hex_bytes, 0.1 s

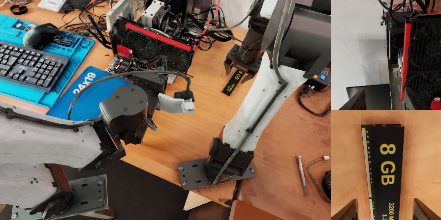R 276 532 438, 2 100 -3, 81 -4 -58, 52. L 17 375 328, 33 2 95, -2 100 -1, 37. Camera 564, 6 87 49, 100 -7 0

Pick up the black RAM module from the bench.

7FF7FE82880080080074D8008008008008008009DB
